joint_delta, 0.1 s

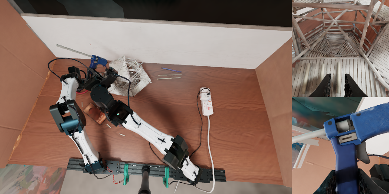R joints 61 125 122 6 27 66, 390 268 411, 84 54 4, 24 -30 -92, 23. L joints 21 131 108 -61 62 84, 485 290 142, 38 -79 -47, -90 -43 -1, 13. Camera 66 9 914, 40 3 -92, 7 -100 0

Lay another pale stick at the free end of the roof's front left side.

R500500500500500500477 L536450474488482491499
